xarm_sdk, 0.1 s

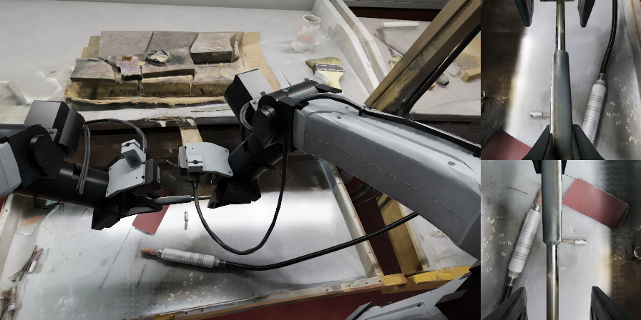R 283 -41 192, 1 51 -86, 100 -1 1, 44. L 281 64 186, -1 -74 -68, -100 0 1, 13. Camera 57 -2 622, 55 -20 -81, -20 -97 10
right.set_servo_cartesian([283.0, -40.5, 192.5, 179.2, -30.5, 89.8])
right.set_gripper_position(381)
left.set_servo_cartesian([280.7, 64.1, 186.5, 179.3, -47.4, -89.7])
left.set_gripper_position(115)

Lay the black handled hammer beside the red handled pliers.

right.set_servo_cartesian([282.0, -40.7, 191.0, 179.6, -30.4, 89.6])
right.set_gripper_position(388)
left.set_servo_cartesian([281.4, 63.9, 188.4, 179.1, -47.4, -89.7])
left.set_gripper_position(0)
